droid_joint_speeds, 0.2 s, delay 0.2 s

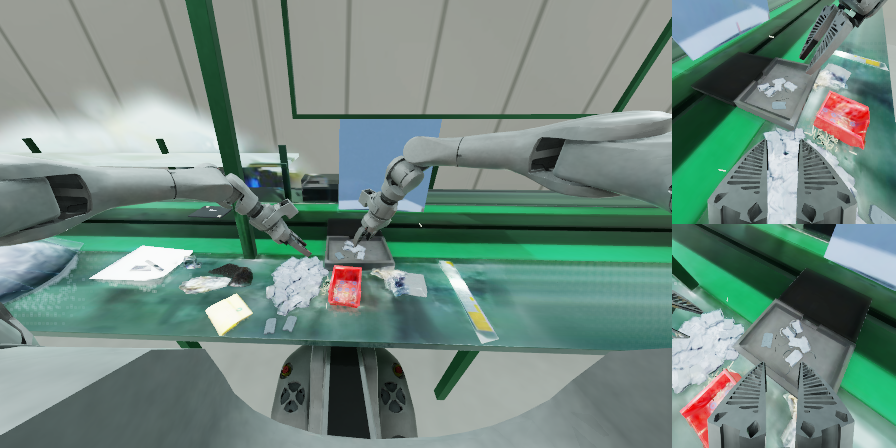R joints 14 -37 -104 -82 114 -56 -18, 392 -80 134, 35 23 -91, 56 -83 0, 59. L joints -6 60 102 -91 -58 33 -40, 357 149 119, 25 -53 -81, -91 -42 0, 54. Base. Camera -238 26 576, 87 0 -50, 0 -100 0

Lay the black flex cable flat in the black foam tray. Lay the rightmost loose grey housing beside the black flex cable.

[0.00, 0.00, 0.00, 0.00, 0.00, 0.00, 0.00, 0.50, 0.00, 0.00, 0.00, 0.00, 0.00, 0.00, 0.00, 0.53, 0.000, 0.000, 0.00]
